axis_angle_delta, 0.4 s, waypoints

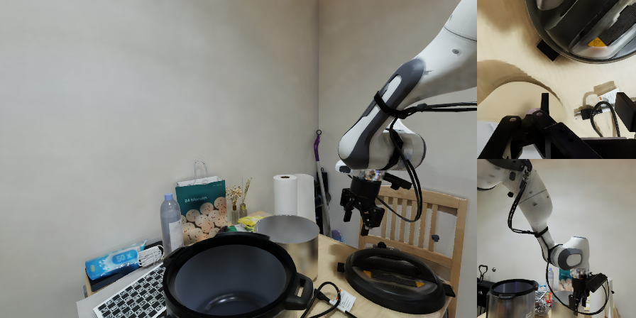R 549 -208 195, 18 1 -98, -92 35 -17, 71. Camera 201 468 535, 81 -57 -16, -58 -81 -5

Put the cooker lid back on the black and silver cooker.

position: -5.6 -8.4 -3.4; rotation: 0.08 0.25 -0.97 35.2; gripper: 7.0
